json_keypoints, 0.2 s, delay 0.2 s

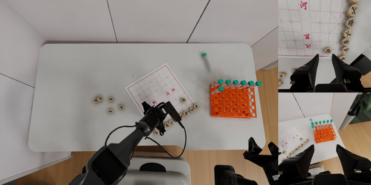R 164 -351 272, 72 -17 -67, -24 -97 -2, 67. L 277 20 52, 3 -5 -100, -83 -55 0, 39. Camera 210 92 938, 22 0 -98, -1 -100 0
{"right": {"points": [77.4, -330.2, 353.2, 174.5, -308.2, 273.2, 153.1, -392.9, 271.7]}, "left": {"points": [273.0, 26.1, 171.8, 252.5, 3.7, 51.9, 301.8, 36.5, 52.0]}}

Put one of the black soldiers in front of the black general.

{"right": {"points": [77.3, -330.1, 353.3, 174.6, -307.8, 273.5, 153.1, -392.9, 271.8]}, "left": {"points": [326.0, 156.6, 186.8, 307.2, 126.2, 68.5, 356.5, 159.4, 67.1]}}
